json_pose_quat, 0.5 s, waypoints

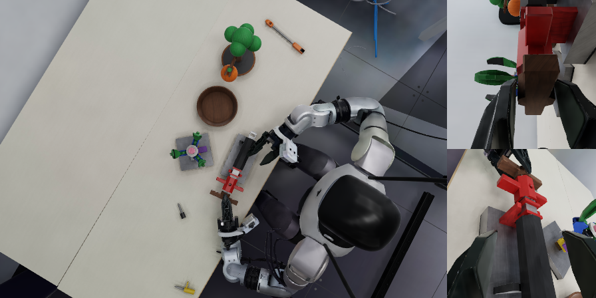R 214 3 107, 21 91 -36, 81 5 59, 56. L 225 152 69, 63 -77 1, -1 -3 -100, 28. Camera 293 65 1083, 2 -3 -100, -83 -56 0
{"right": {"position": [0.214, 0.003, 0.107], "rotation": [0.185, -0.436, -0.701, -0.533], "gripper": 0.056}, "left": {"position": [0.225, 0.152, 0.069], "rotation": [0.230, -0.246, 0.658, -0.674], "gripper": 0.028}}

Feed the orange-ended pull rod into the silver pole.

{"right": {"position": [0.223, -0.066, 0.098], "rotation": [0.164, -0.602, -0.602, -0.498], "gripper": 0.026}, "left": {"position": [0.222, 0.153, 0.069], "rotation": [0.226, -0.245, 0.659, -0.675], "gripper": 0.043}}
